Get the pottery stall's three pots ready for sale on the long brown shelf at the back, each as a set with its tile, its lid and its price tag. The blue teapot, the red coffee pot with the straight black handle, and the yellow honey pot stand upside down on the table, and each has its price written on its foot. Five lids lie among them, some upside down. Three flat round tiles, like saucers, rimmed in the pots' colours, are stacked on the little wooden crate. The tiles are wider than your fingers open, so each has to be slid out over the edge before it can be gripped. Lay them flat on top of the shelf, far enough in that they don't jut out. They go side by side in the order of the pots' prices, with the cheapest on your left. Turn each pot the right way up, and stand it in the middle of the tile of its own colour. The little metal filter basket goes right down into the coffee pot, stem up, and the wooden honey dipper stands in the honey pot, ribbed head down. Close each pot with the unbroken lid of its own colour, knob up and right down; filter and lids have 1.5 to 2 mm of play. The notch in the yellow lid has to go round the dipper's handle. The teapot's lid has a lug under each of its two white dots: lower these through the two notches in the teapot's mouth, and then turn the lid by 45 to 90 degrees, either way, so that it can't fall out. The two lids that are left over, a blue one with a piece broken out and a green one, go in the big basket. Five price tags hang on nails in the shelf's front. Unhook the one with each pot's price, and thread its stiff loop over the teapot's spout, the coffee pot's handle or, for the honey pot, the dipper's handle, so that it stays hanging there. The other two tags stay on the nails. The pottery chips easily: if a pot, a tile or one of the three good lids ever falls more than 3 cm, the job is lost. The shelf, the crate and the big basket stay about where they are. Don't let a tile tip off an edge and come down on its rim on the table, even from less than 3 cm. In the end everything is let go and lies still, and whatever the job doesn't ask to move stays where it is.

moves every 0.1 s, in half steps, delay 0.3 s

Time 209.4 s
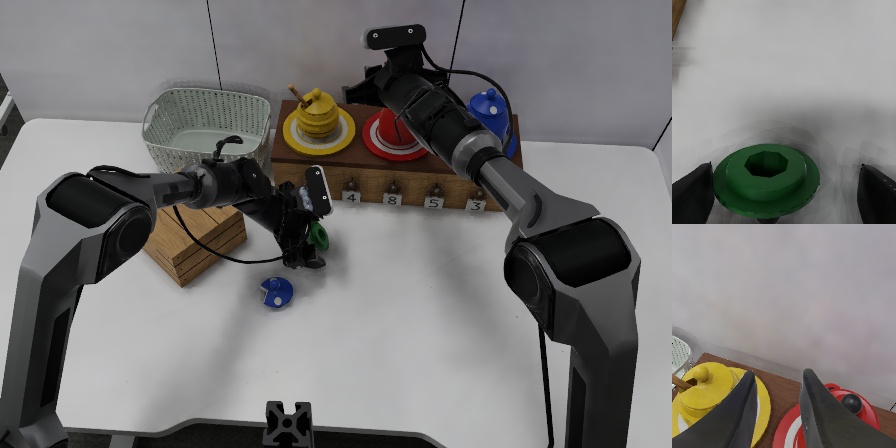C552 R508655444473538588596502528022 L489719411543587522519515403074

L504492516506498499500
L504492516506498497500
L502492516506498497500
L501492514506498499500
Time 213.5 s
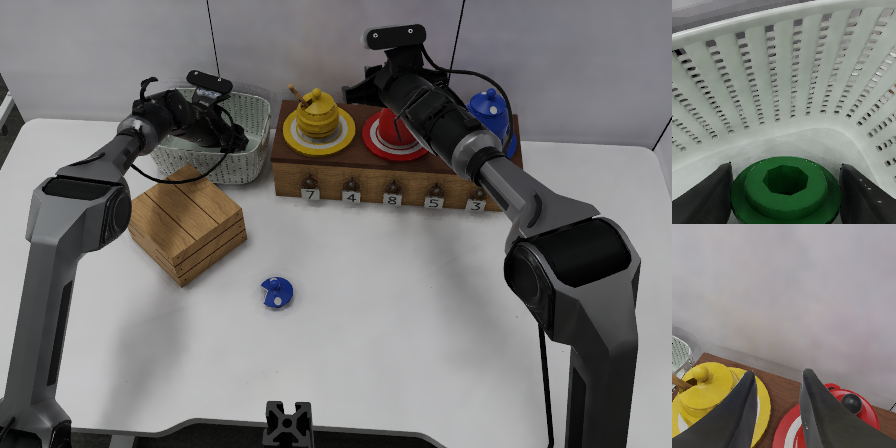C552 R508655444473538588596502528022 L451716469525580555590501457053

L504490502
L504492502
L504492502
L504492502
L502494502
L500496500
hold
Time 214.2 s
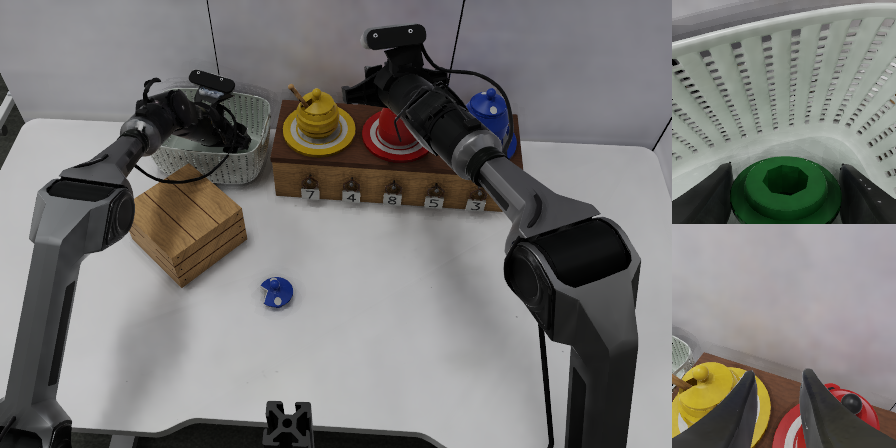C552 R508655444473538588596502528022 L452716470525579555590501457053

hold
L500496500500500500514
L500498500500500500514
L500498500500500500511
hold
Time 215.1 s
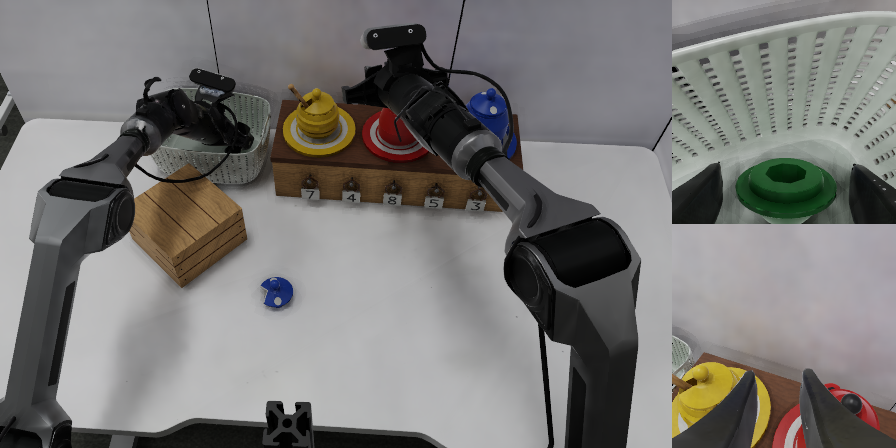C552 R508655444473538588596502528022 L452715469525579555590501457053

L474402462500498500484
L480394460498498500484
L495422428486490503490
L506454397478484506490
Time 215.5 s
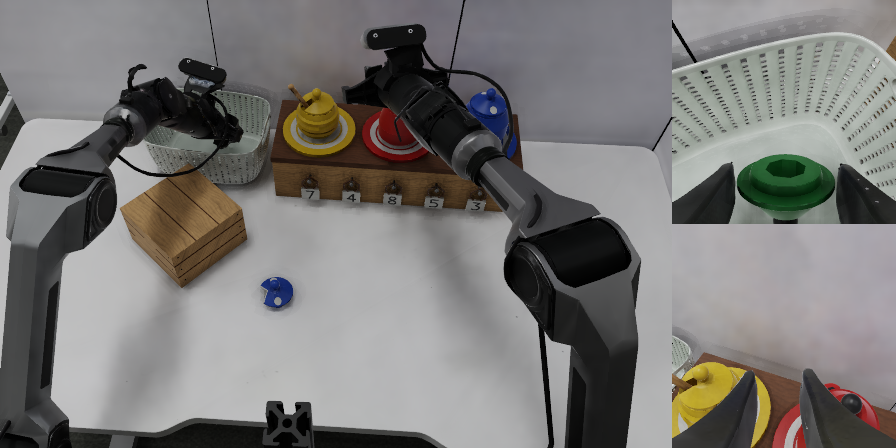C552 R508655444473538588596502528022 L449700463525578557590503456052

L519492360475480510490
L529512337477478514490
L536516330485480513490
L540510333495482511490
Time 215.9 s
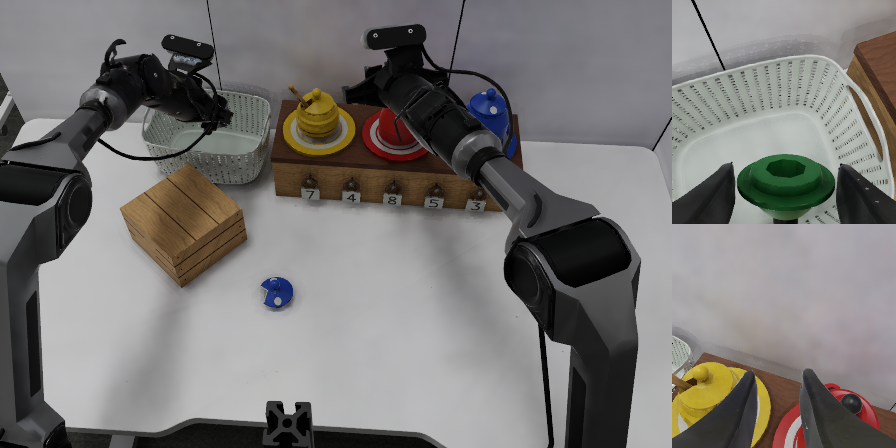C552 R508655444473538588596502528022 L449687449519583553593503463052

L556516344502486504490
L566524351504490498490
L575546358501492494490
L576564364497494492490
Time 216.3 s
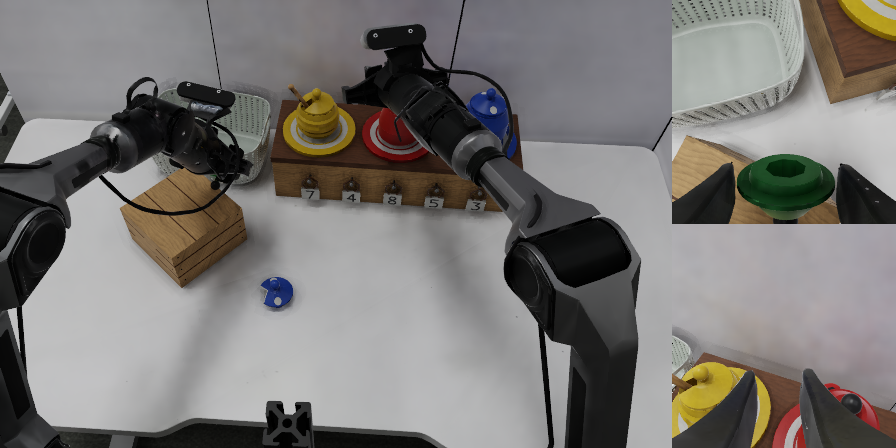C552 R508655444473538588596502528022 L455688422508587548595507470052

L561572378493494493490
L548574391491496495490
L528558419492496497490
L516546440494496499490
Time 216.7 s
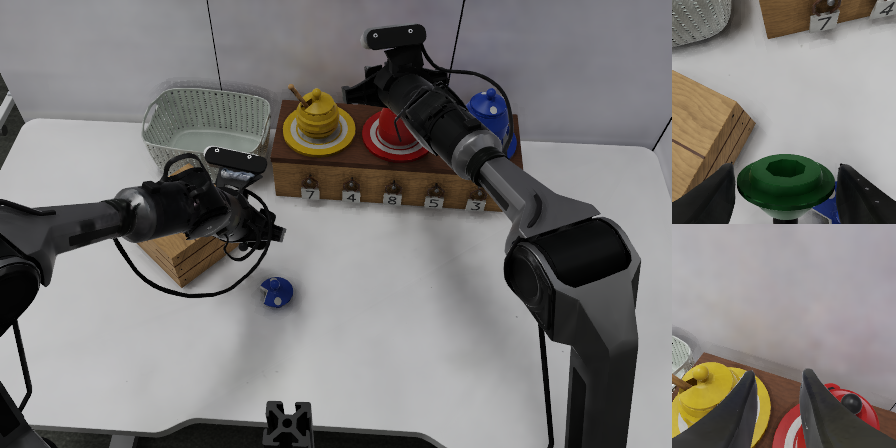C552 R508655444473538588596502528022 L469696395508587549596506474052

L505532467
L498522484
L495518492
L493516495
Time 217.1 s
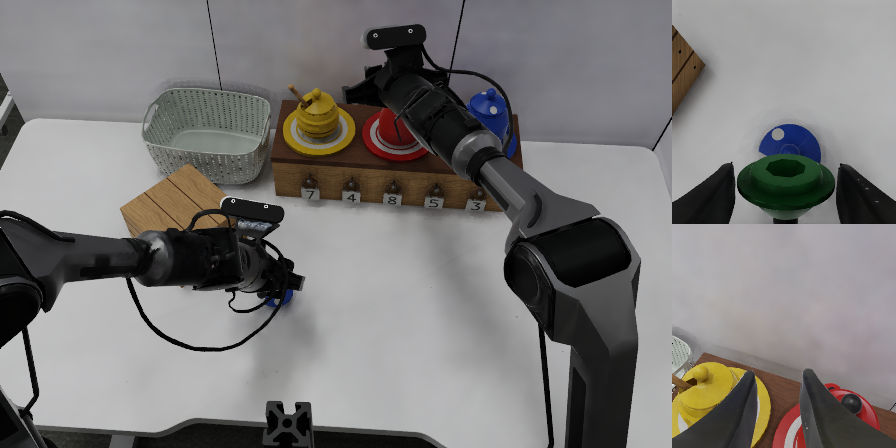C552 R508655444473538588596502528022 L473702384509588547597503476052

L493516495
L493516495
L496514496
L498510496
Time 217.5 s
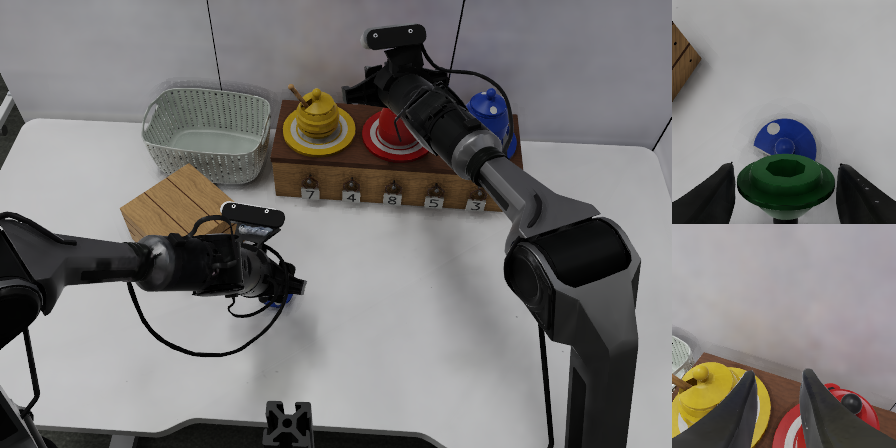C552 R508655444473538588596502528022 L473702384509588547597502477052

L500504498
hold
hold
hold
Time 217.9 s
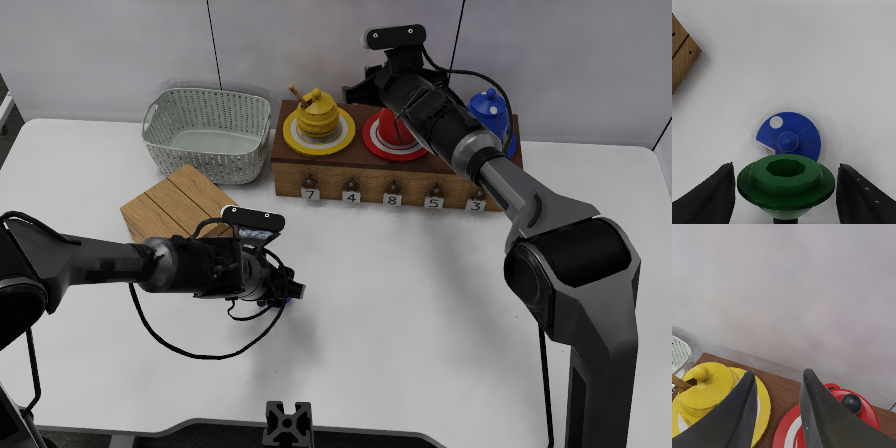C552 R508655444473538588596502528022 L473704383508588546597504476052

L501512508
L502522516
L504532524
L507532527
L507528527
L506514524
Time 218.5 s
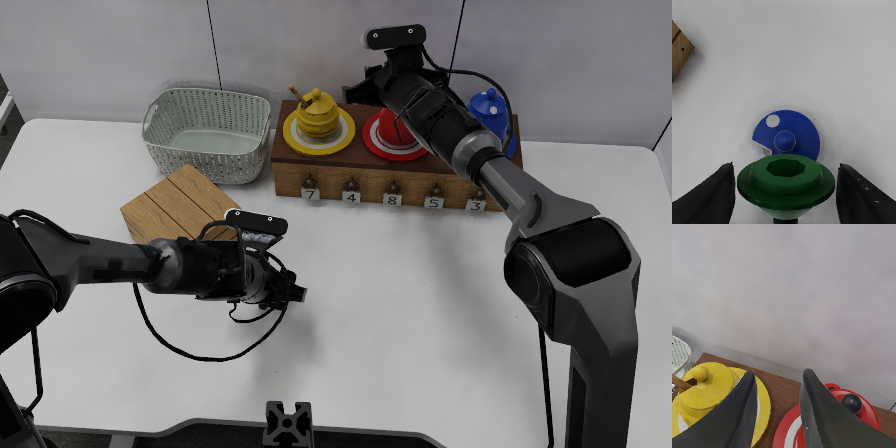C552 R508655444473538588596502528022 L473707383508589546597504475052

L504516520
L499522514
L499526514
L497530512
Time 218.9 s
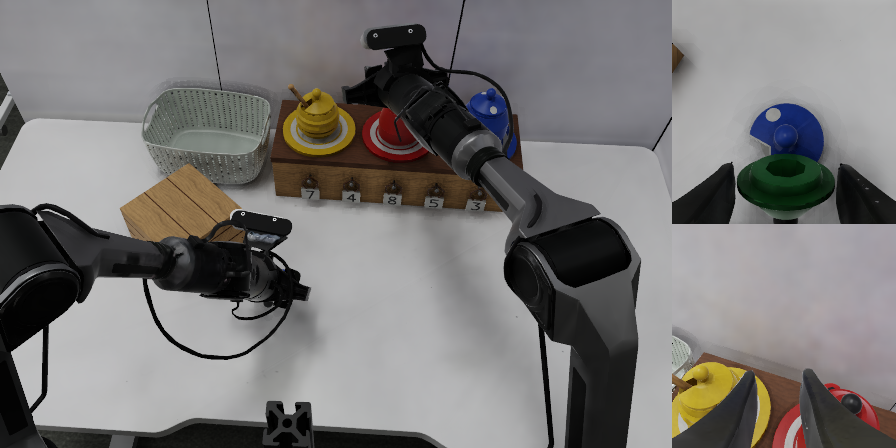C552 R508655444473538588596502528022 L475710387509588547597504475052

L493532507496496502490
L490536505494496503490
L490540505494496505490
L488538501494496505490
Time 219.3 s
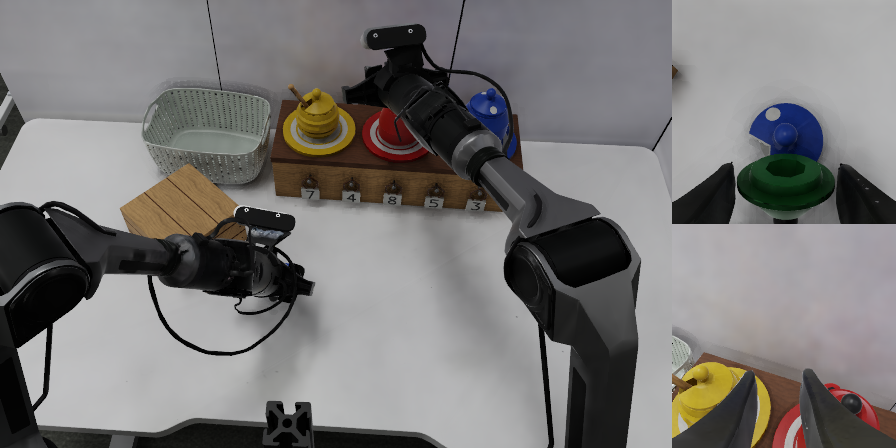C552 R508655444473538588596502528022 L477710390511586549597502475052

L486538497492496505490
L483538494493496507490
L483538494491496507490
L483538494491496507490
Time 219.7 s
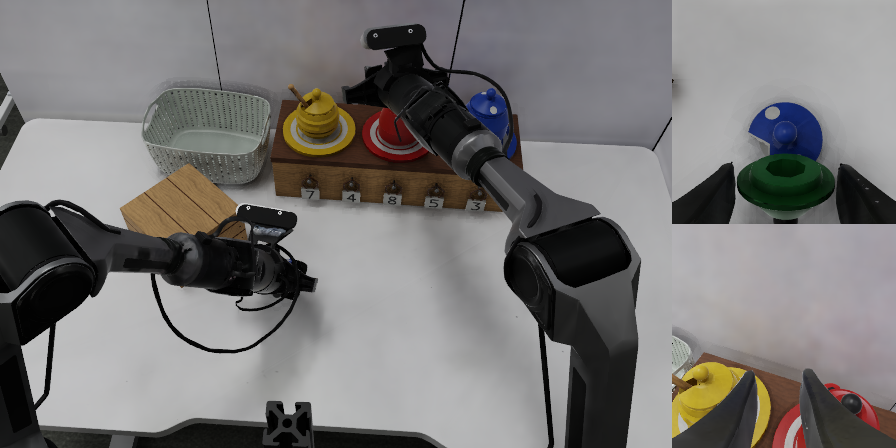C552 R508655444473538588596502528022 L478711391512586550597501475052

L483538492491498507490
L481538492491498507490
L481538492493496507490
L480518480493496507490
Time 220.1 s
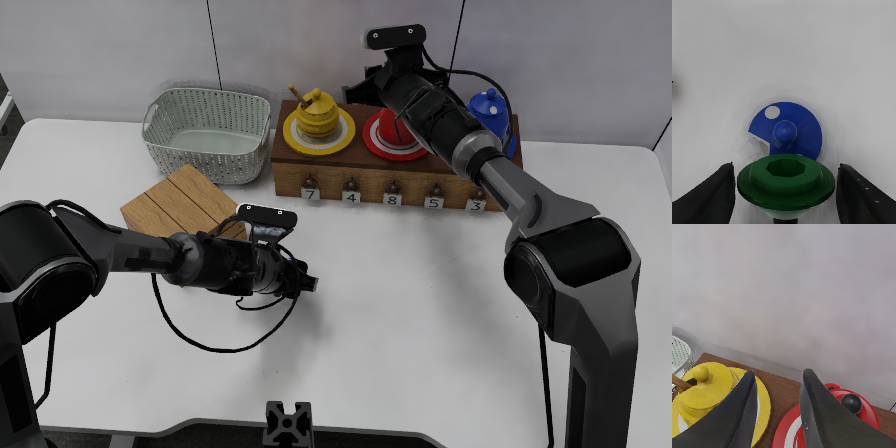C552 R508655444473538588596502528022 L478711391512586550597501475052

L477498468491496507490
L472480462491498509490
L478458464495496507490
L493450495500490502490
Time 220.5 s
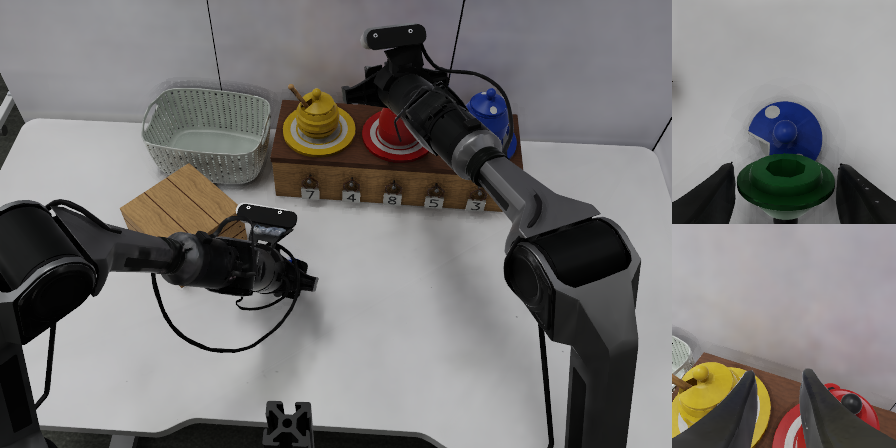C552 R508655444473538588596502528022 L477711391512586549597501475052

L506458522500486502490
L514472539500484500490
L518482544500486500490
L507494529500488502490
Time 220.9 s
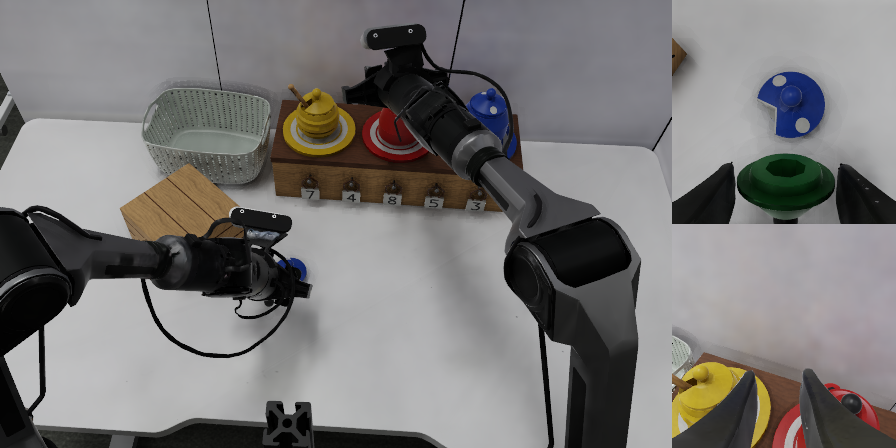C552 R508655444473538588596502528022 L475707386508588546597503478052

L498498518500492502490
L493498511
L493496509
L495494509
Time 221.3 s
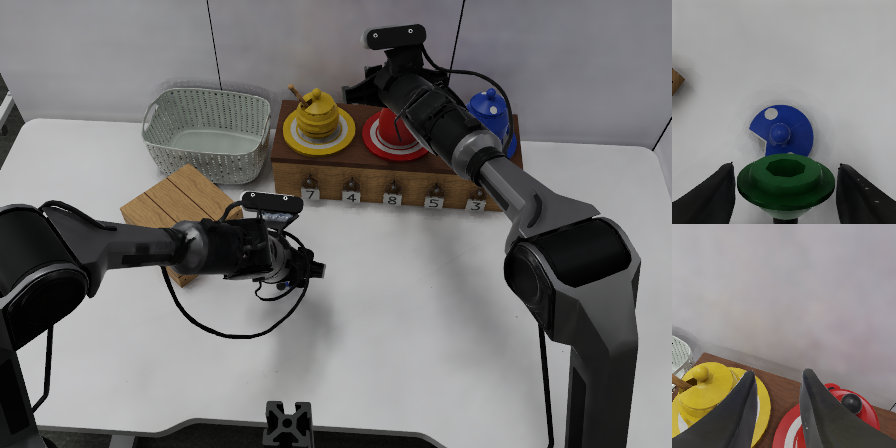C552 R508655444473538588596502528022 L479705391506588547598502483052

L495492509
L495494507
L496496504
hold
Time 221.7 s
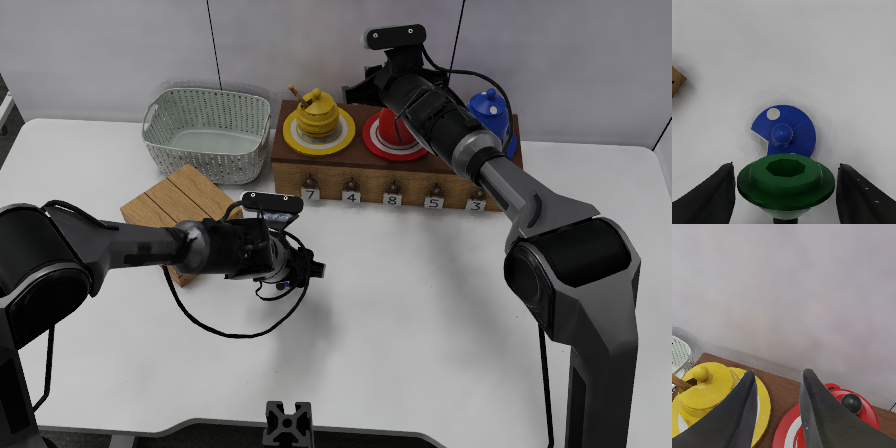C552 R508655444473538588596502528022 L479705391505588547599503484052

hold
hold
hold
L503510508
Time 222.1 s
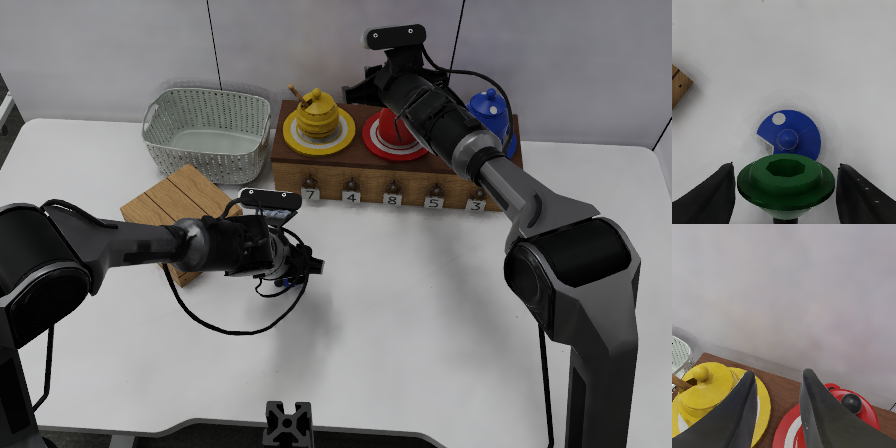C552 R508655444473538588596502528022 L478704392505588547599503485052

L504522516500496500490
L506534524
L506538524500496500490
L510534523
L512524517502500498490
L511518515
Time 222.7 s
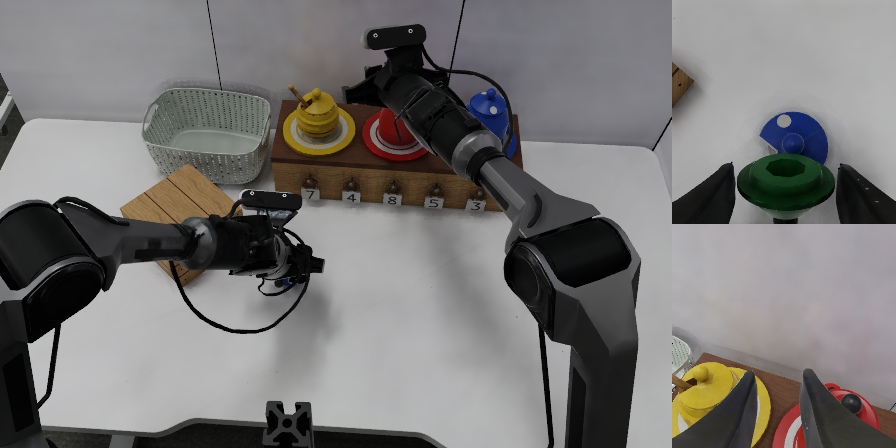C552 R508655444473538588596502528022 L478708394502588547599504488052

L509520511
L507524509
L505530508
L502530502
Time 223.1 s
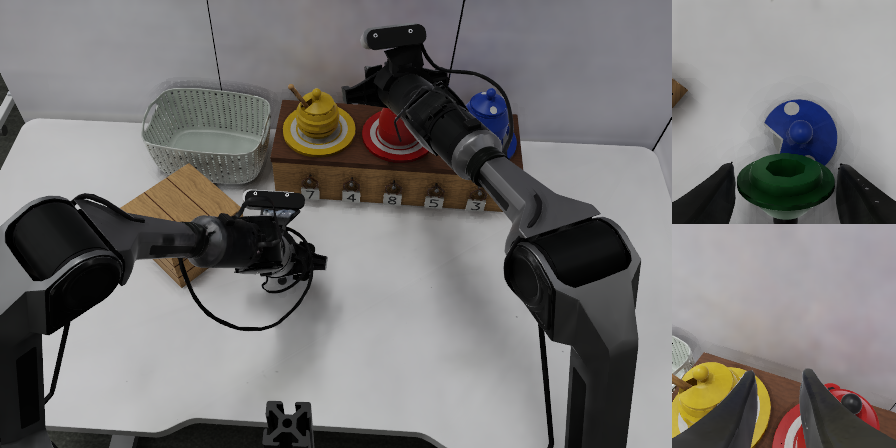C552 R508655444473538588596502528022 L479711398502588548599504490052

L502534500
L500538500494502503490
L500538498494502503490
L497538492494502505490
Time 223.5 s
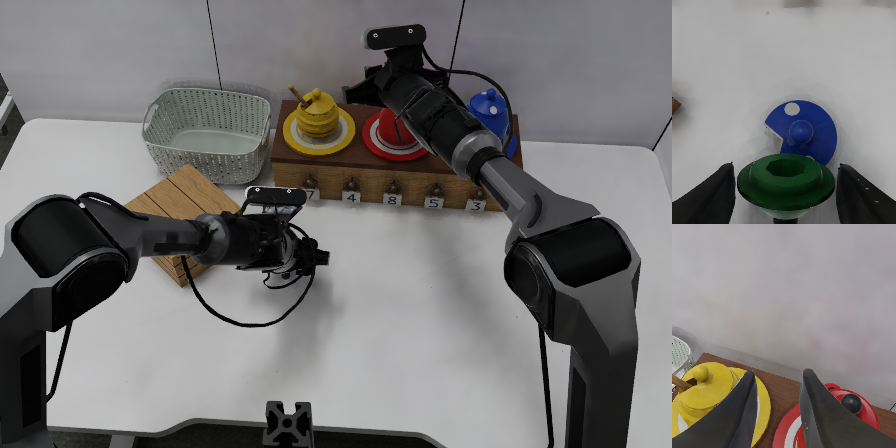C552 R508655444473538588596502528022 L480711400503587549599502490052

L495538488494502505490
L493536489492502505490
L493538489492502505490
L493536487492504505490
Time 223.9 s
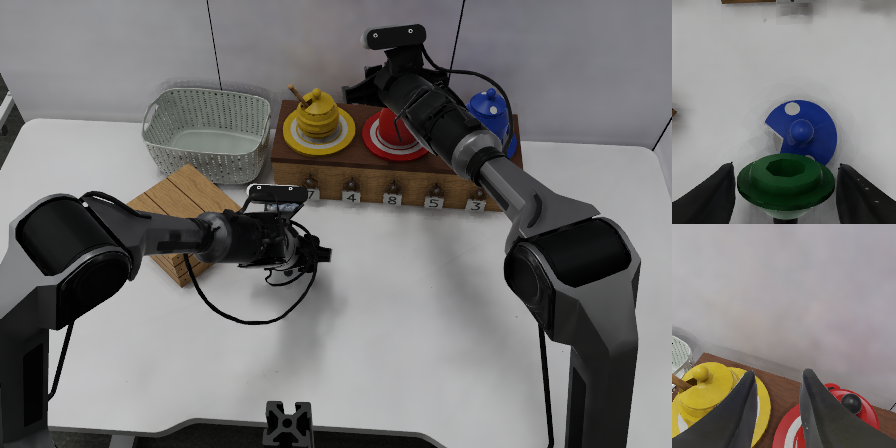C552 R508655444473538588596502528022 L481711401504586550600501491052

L493536489492504505490
L493536489492504505490
L493536487492502505490
L493536487492502505490
L494520476492502505490
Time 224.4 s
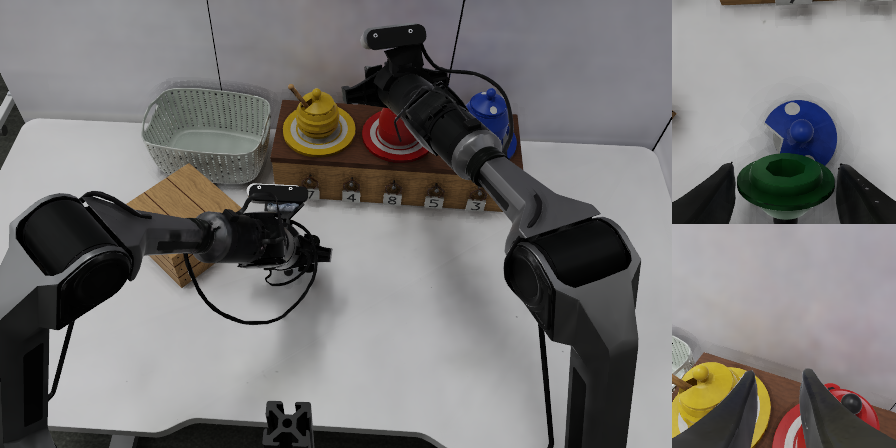C552 R508655444473538588596502528022 L481711401504586550599502490052

L493502465492502505490
L488486457492502505490
L489468453496504504490
L494458460
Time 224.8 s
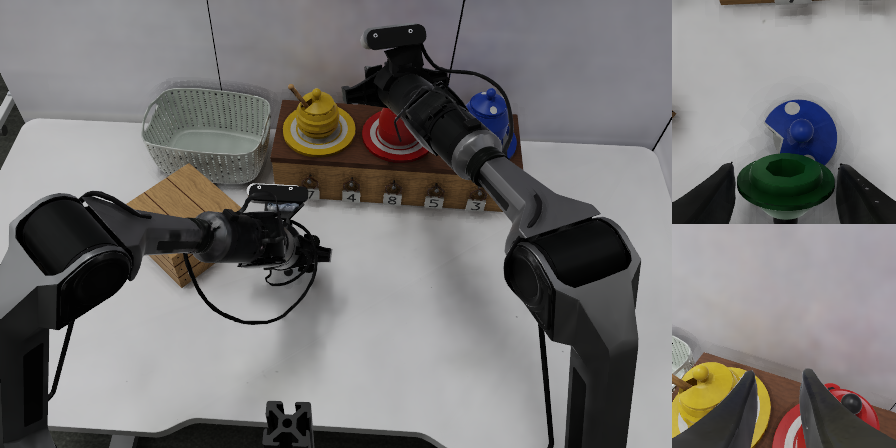C552 R508655444473538588596502528022 L480711400504587549599501490052

L497460468
L496478476
L496492484
L499500488
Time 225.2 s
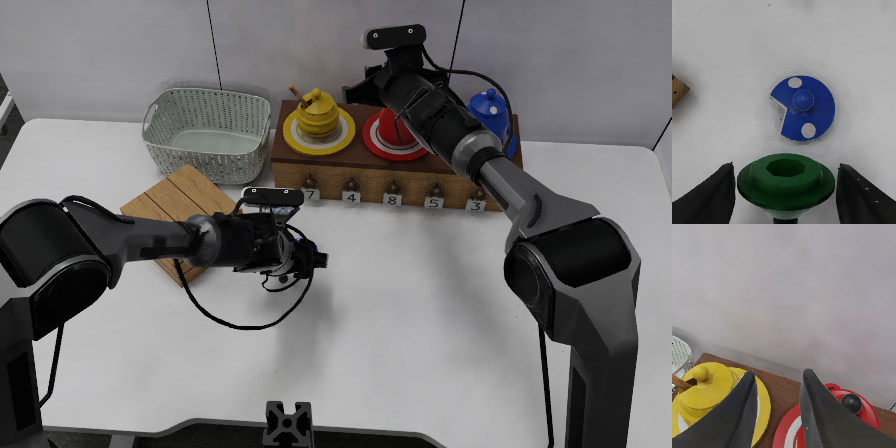C552 R508655444473538588596502528022 L479705395503588548599502490052

L499502490
L499500490
L499500490
L499500492
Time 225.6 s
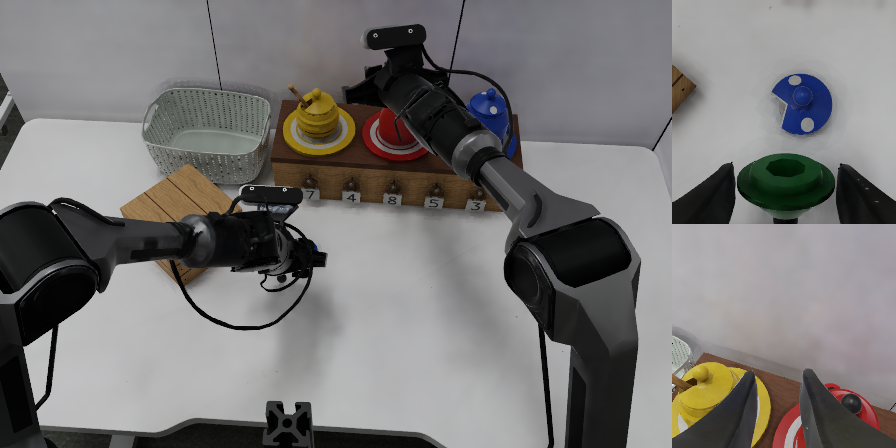C552 R508655444473538588596502528022 L479704394503588548600502490052

L502500496
hold
hold
hold
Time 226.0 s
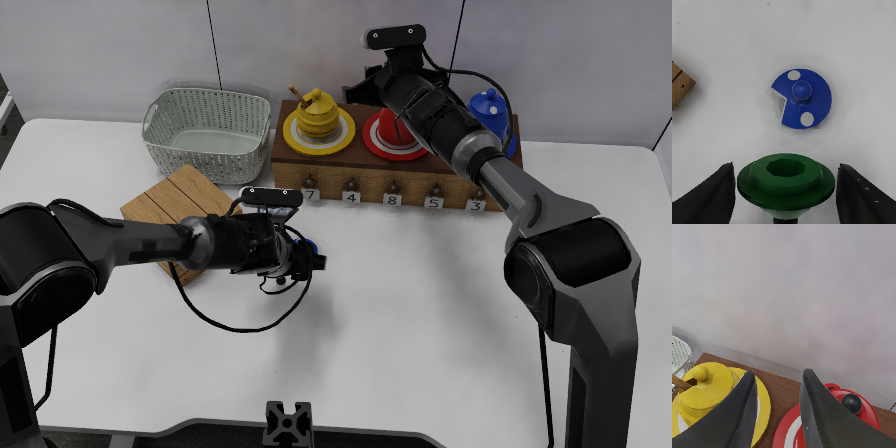C552 R508655444473538588596502528022 L479704393503588548599503489052

hold
L507500515502494500490
L517500531506490499490
L525508552512484497490
L528516566516482496490
L519514550512486499490
L512522543508492499490
